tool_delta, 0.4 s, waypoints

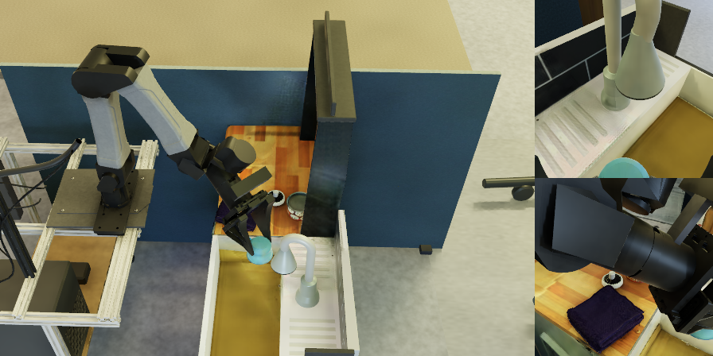R -15 1030 809, 57 50 -65, -75 -1 -66, 45. Camera 1184, 0 71 70, 100 0 0

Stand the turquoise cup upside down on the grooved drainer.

R532459514539515482494
